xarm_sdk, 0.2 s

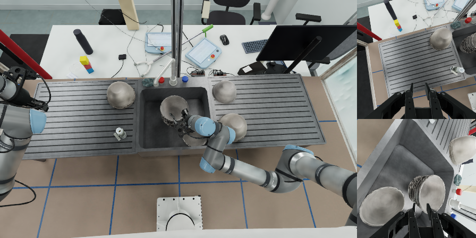R 546 -40 239, 47 22 -85, 77 37 52, 36. L 513 599 482, 11 2 -99, -24 -97 -5, 35. Camera 164 29 1186, 37 -3 -93, -3 -100 2
right.set_servo_cartesian([545.7, -39.5, 238.7, 148.4, 0.1, 115.3])
right.set_gripper_position(348)
left.set_servo_cartesian([513.1, 599.1, 482.1, -177.0, -6.0, -14.3])
left.set_gripper_position(341)

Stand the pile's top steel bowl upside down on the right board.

right.set_servo_cartesian([541.7, -32.1, 236.0, 148.1, -0.1, 116.3])
right.set_gripper_position(349)
left.set_servo_cartesian([513.1, 598.9, 482.2, -177.1, -6.0, -14.3])
left.set_gripper_position(345)
